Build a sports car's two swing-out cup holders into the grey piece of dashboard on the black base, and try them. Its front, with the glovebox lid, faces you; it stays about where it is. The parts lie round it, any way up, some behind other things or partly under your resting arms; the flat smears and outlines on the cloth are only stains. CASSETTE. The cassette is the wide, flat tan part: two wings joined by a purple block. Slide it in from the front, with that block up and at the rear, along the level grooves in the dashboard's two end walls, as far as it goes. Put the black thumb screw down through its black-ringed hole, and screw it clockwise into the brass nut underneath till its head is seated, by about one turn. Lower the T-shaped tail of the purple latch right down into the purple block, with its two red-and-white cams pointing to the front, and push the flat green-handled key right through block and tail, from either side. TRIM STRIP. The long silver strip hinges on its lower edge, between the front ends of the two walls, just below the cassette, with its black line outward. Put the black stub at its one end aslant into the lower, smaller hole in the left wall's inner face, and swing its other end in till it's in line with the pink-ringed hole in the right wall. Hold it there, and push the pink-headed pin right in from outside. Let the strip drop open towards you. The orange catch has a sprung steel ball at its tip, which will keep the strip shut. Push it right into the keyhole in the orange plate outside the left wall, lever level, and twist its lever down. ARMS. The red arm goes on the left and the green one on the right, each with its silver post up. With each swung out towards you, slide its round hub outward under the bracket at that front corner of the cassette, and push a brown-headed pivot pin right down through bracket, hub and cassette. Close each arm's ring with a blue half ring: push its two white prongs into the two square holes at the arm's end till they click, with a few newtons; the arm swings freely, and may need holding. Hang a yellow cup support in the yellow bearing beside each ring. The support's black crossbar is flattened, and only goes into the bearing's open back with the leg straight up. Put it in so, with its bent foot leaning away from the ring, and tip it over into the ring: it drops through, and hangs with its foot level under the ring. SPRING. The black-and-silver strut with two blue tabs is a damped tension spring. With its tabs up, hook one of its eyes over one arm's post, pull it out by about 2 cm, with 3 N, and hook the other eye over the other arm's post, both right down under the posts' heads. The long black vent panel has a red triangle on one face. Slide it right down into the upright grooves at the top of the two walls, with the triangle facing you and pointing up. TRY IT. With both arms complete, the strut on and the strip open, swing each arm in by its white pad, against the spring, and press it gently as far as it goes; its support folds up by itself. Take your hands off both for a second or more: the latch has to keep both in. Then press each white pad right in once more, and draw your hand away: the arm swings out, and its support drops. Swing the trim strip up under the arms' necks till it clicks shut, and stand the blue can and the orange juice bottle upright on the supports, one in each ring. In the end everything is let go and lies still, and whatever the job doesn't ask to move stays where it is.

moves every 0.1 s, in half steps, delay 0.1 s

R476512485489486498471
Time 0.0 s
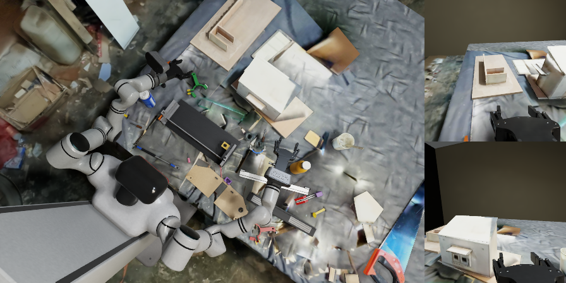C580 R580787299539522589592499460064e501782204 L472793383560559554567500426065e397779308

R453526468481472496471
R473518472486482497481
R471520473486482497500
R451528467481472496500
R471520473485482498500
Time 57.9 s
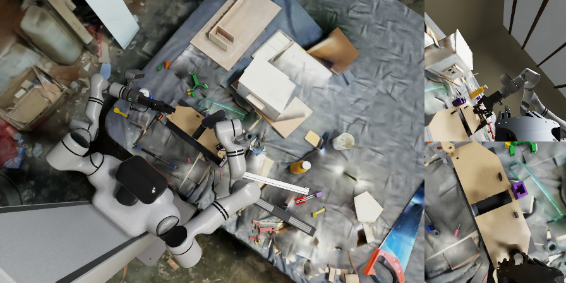C580 R515810297500600498590501544022e525739249 L461774326592490462472415455029e374779307

R502506503502596499490
R502506503502596499490
R503506501500596500490
R502506499500594500490
R501506497500594500490
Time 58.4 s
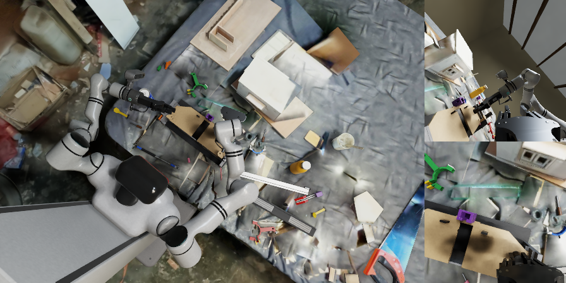C580 R516811298500600500590500456023e523743249 L461774326592490462472415455029e374779307

R498508497500594500478
R498508497498594501477
R495508496498594501478
R493508497499594503479
R490508499499594503478
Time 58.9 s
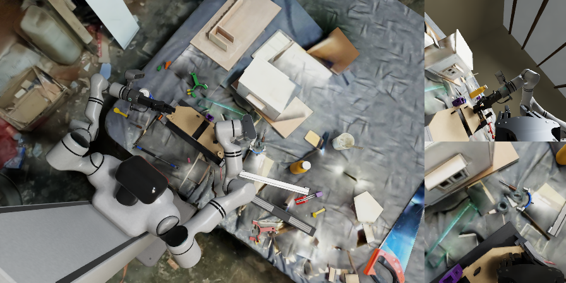C580 R517811298501600500519499402023e521746250 L461774326592490462472415455029e374779307

R488508500501594502478
R488506503501552502490
R487506506502508503479
R488504508502500503480
R488504508502500503480
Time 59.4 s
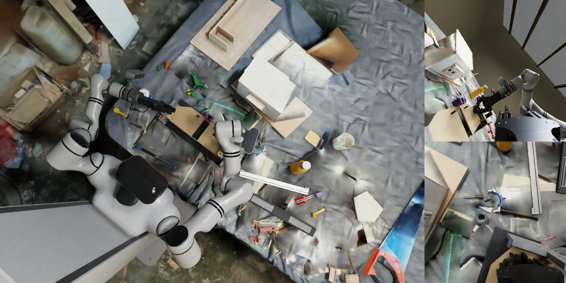C580 R517811297502600498469499405021e519749250 L461774326592490462472415455029e374779307

R488504508
R488504508
R488504508
R488504508
R488504508
R488504508
R488504508
R488504508
R488504508
R488498508502500503514
R488490508502500503511
R490492506502498503508
R498498497
R500500496
R500500496
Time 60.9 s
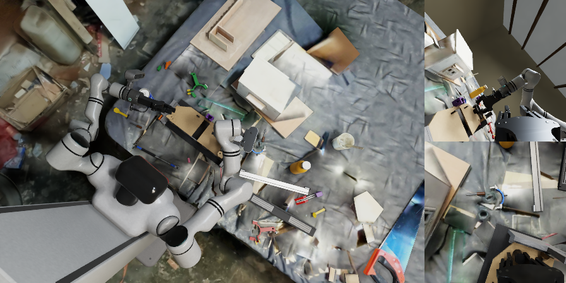C580 R515810299500600500470500405031e519748251 L461774326592490462472415455029e374779307

R500500496
R500500496
R500500496
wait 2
R501500497500456500500
R500500500501410502500
R503502501501400502500
R504502500500402500500
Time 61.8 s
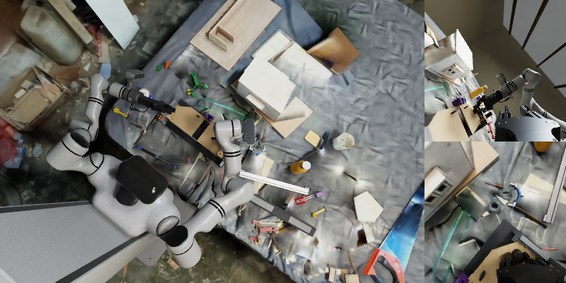C580 R515810298500600500514500401031e520747250 L461774326592490462472415455029e374779307

R502500499500400500500
R500500500500400500500
R503500501500402500500
R501498502500400500500
R503498501500400500500
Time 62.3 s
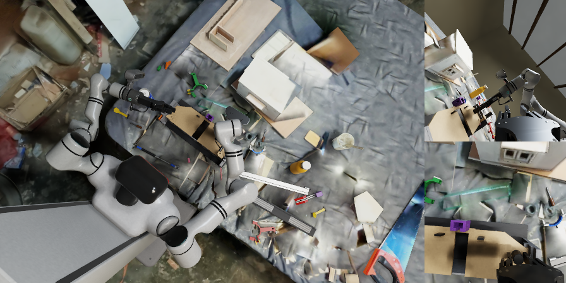C580 R515810298500600499590500456031e523743249 L461774326592490462472415455029e374779307

R503500501500400500500
R503500501500400500500
R501500502500402500500
R503500501500402500500
R503500501500400500500
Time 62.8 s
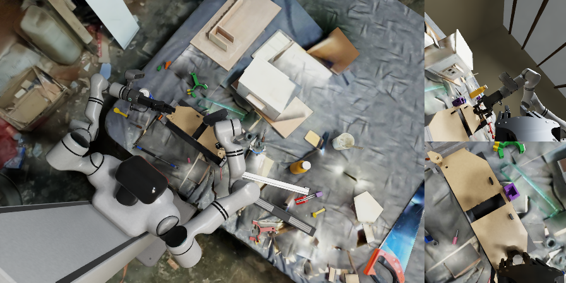C580 R515810298500600499586500551031e525739249 L461774326592490462472415455029e374779307

R503500501500400500500
R500500500500400500500
R500500500500400500500
R501500502501400502500
R501498502500400500500
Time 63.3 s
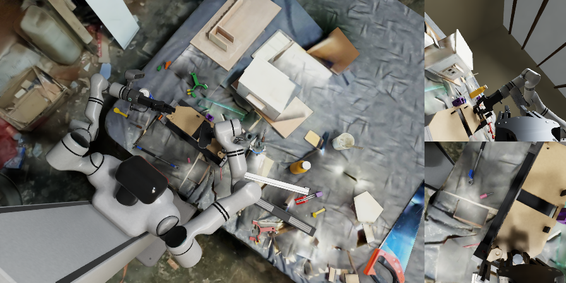C580 R515810298500600499506501600031e526736248 L461774326592490462472415455029e374779307

R503500501500402500500
R501500502500402500500
R503500501500402500500
R501500502500400500500
R501500502500400500500
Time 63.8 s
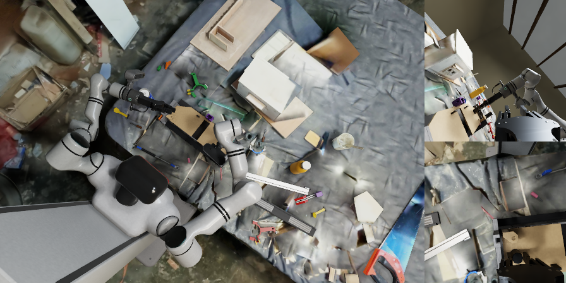C580 R515810298500600499420500561031e527734248 L461774326592490462472415455029e374779307

R501500502500446500469
R503500501500490500469
R500500500500500500480
R500500500500500500480
R502500499500500500480
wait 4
R500500500500546500490
R500502500500590500490
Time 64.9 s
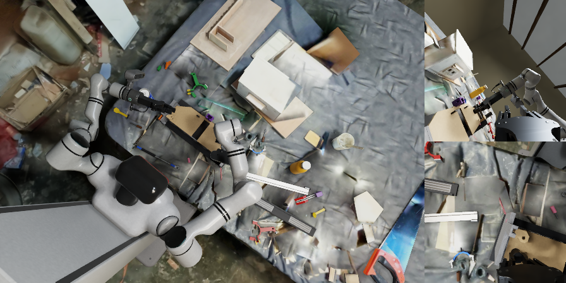C580 R515810298500600500407500538022e527733248 L461774326592490462472415455029e374779307

R500502500500600500478
R500504500500600500477
R497504499500600500478
R498504501499600498479
R498506501500602500478
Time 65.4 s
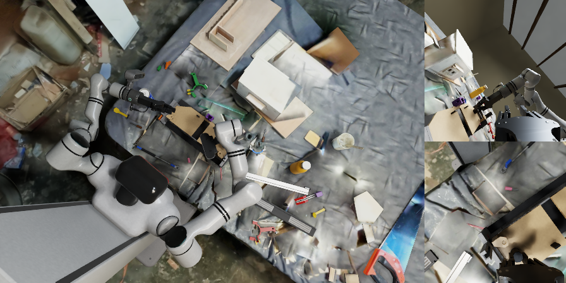C580 R516810298500600499478501597023e527735248 L461774326592490462472415455029e374779307

R497506502500600500478
R495506503500598500490
R493506504503600501479
R493506507503602501479
R494506509503600501478
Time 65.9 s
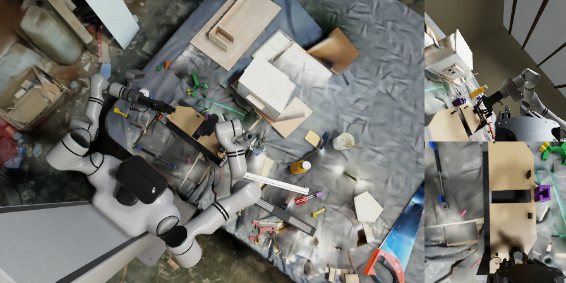C580 R516810297500600498569501573023e526738248 L461774326592490462472415455029e374779307

R496506509503600501490
R498506511503602498490e486526504
R499506510503602498490e484526505
R501506509502600499490
R503508508502602499490
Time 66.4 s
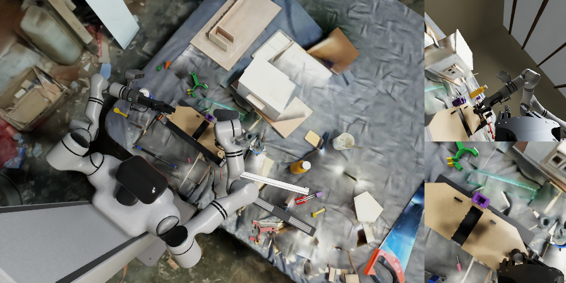C580 R515810297499600499599500484023e523743249 L461774326592490462472415455029e374779307

R503508505501602497490
R502508503501602497490
R501508502500602500490
R497508499500602500490
R494508499500600500479
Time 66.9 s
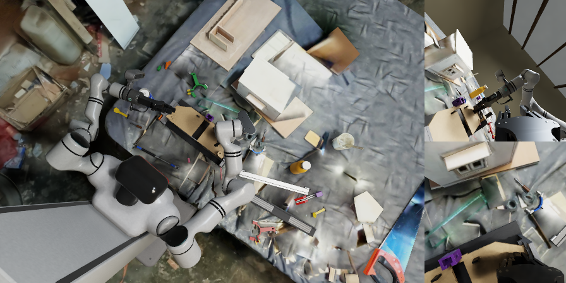C580 R516811298500600500540500409023e521747250 L461774326592490462472415455029e374779307

R493508500500554500478
R494508502501510502478
R492506503e503496498
R492506503e503496501
R492506503
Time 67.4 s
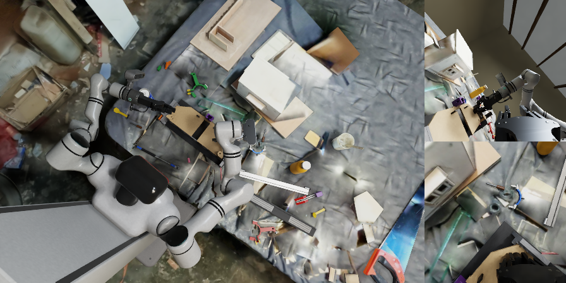C580 R516811298501600500508500400023e520748250 L461774326592490462472415455029e374779307

R492506503
R492506503
R492506503
R492506503
R492506503
R492506503
R492506503
R492506503
R492502503499500503514
R492496503499500503509
R492496503499500503506
R498498501
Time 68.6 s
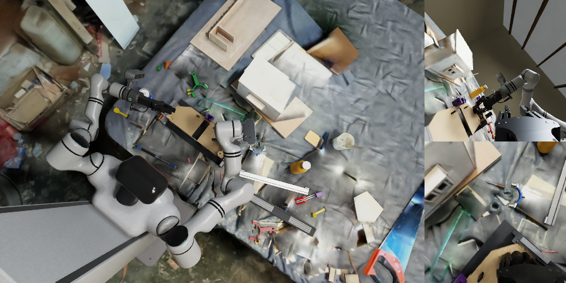C580 R516811298500600500508500400031e520748250 L461774326592490462472415455029e374779307

hold
hold
hold
R498502501500456500500
R498502501500410500500
R500500500500400500500
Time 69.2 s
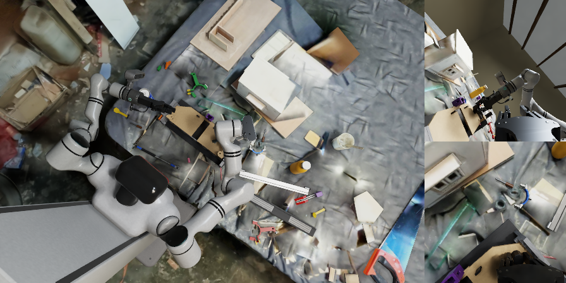C580 R515811298500600499532499405031e520747250 L461774326592490462472415455029e374779307

R503498501500400500500
R501498502500400500500
R501500502501400502500
R501500502501400502500
R503500501500402500500
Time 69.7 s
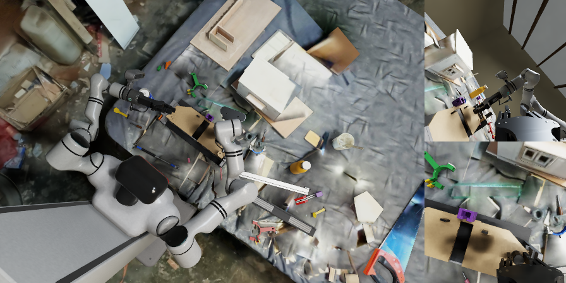C580 R515811298499600499597500474031e523743249 L461774326592490462472415455029e374779307

R501500502500400500500
R500500500500400500500
R502500499500402500500
R501498502500402500500
R501498502501400502500
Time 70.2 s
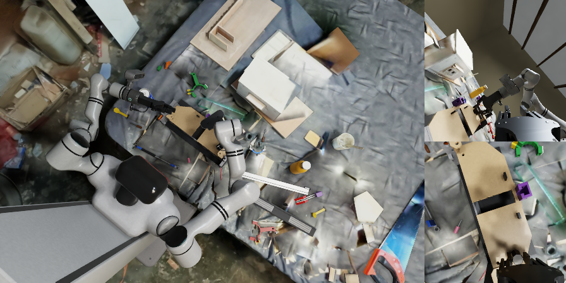C580 R515811298500600499576501566031e525739249 L461774326592490462472415455029e374779307

R500500500501400502500
R503500501500400500500
R501500502500400500500
R501500502500400500500
R500500500500402500500
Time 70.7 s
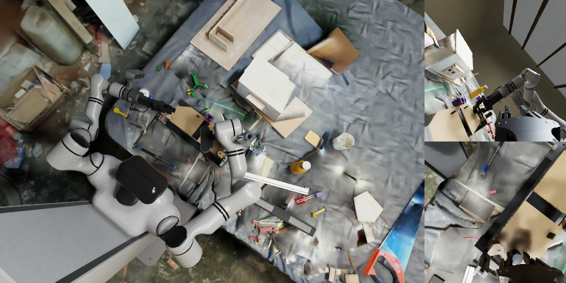C580 R515811298500600499487501599031e526736248 L461774326592490462472415455029e374779307

R500500500501402502500
R500500500501400502500
R501500502500400500500
R499500503502400499500
R501500502500402500500
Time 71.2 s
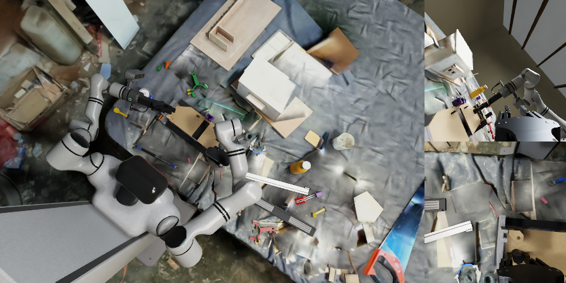C580 R515811298500600499410500544031e527734248 L461774326592490462472415455029e374779307

R500500500500400500500
R500500500500400500500
R500500500500400500500
R500500500501400502500
R500500500501400502500
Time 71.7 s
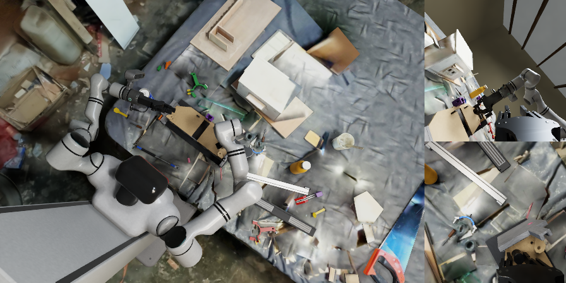C580 R515810298500600500413500450031e528732248 L461774326592490462472415455029e374779307

R500502500500446500469
R500502500500490500469
R502500503502500499478
R502500503501500497478
R502500503501500497478
hold
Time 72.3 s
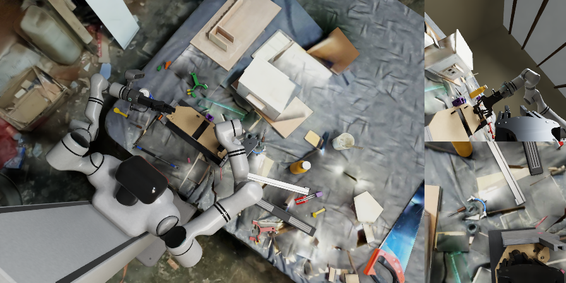C580 R515811298500600499435499424023e528732248 L461774326592490462472415455029e374779307

hold
hold
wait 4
R501502502500544500490
R501502502500588500490
R501502502502598499490
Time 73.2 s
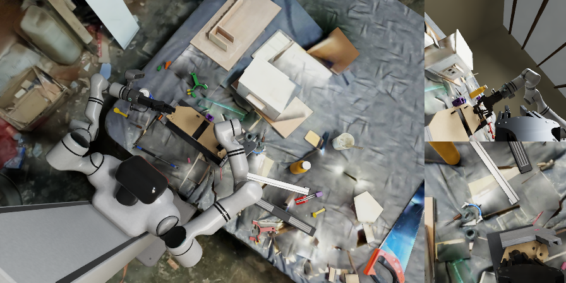C580 R515811297500600499419500442023e528732248 L461774326592490462472415455029e374779307

R502504503502598499479
R501504502501600502478
R501504502501600502478
R502506499500598500490
R501506497500600500490
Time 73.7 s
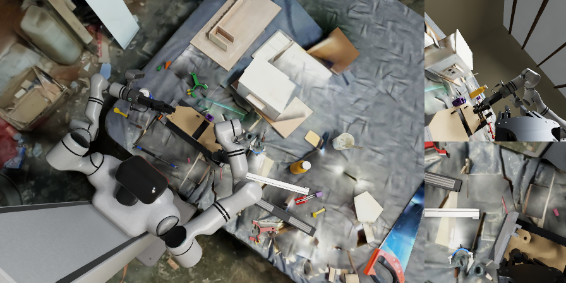C580 R515810298500600500406500533023e527735248 L461774326592490462472415455029e374779307

R500506496500600500490
R497506495498598501490
R494506494499598503490
R492506495499598503479
R489508498499598506479
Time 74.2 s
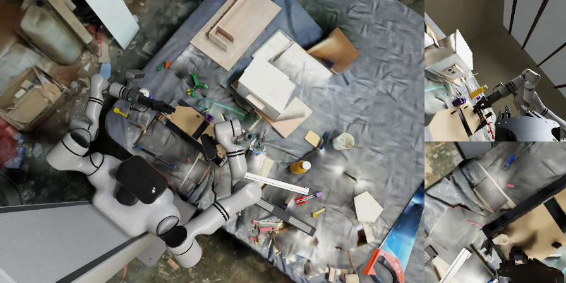C580 R517811298503600500474501597023e526737248 L461774326592490462472415455029e374779307

R485508498500598504478
R482508502503598505480
R478508507503596505480
R477508512504596507483e484528505
R476508518506596506486e484528505
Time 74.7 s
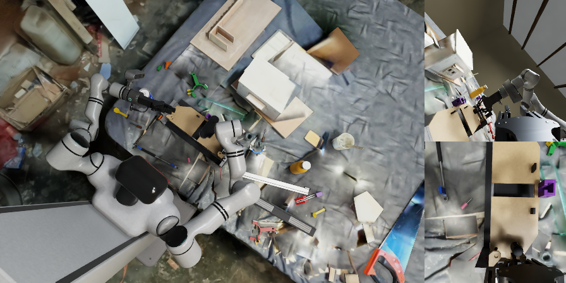C580 R518811296503600497563501578015e525740248 L461774326592490462472415455029e374779307

R485510517507606503486
R500500500500500500485
R500500500500500500489
R500498500500498500490
R500498500500500500490
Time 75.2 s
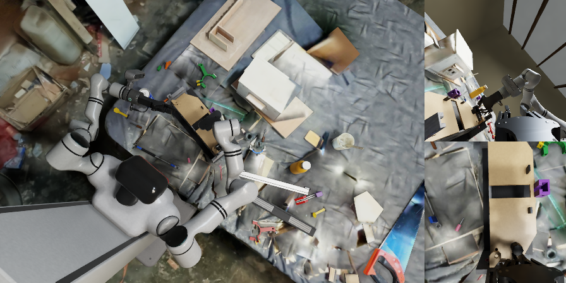C580 R514811298500600499578500563011e523742249 L461774326592490462472415455029e374779307

R500498500500500500524
R500498500500500500524
R501498502500500500520
R502502499500500500506
R497502492
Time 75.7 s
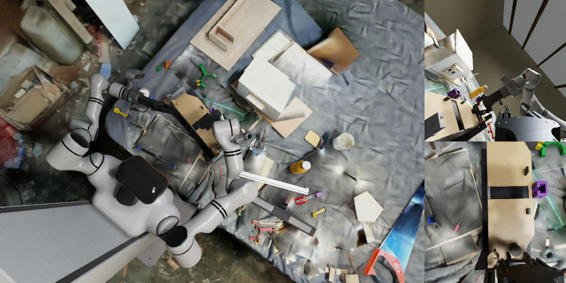C580 R515810299501600500578499563033e523742250 L461774326592490462472415455029e374779307

R496502493
R497502492
R495502496497516502500
R493502500497530502500
R487502501499534503500
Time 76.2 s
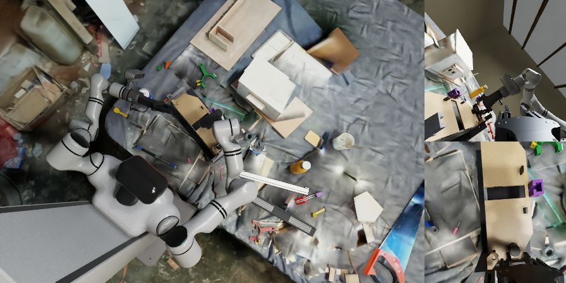C580 R515810300501600500583499556033e523742250 L461774326592490462472415455029e374779307

R485502502499534503500
R487504506499532503500
R487504509501532502500
R487502509501534502500
R488502503499534503500
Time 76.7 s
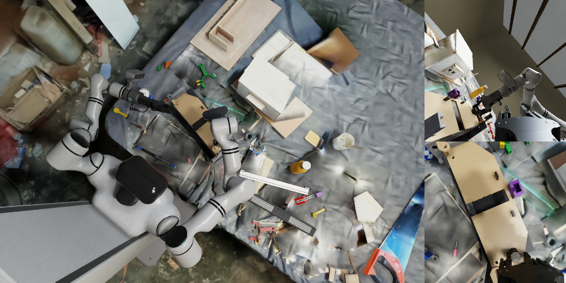C580 R513811301501600500596499527034e521743252 L461774326592490462472415455029e374779307

R490502499498518504500
R492502495
R494502494
R493502493
R493502493
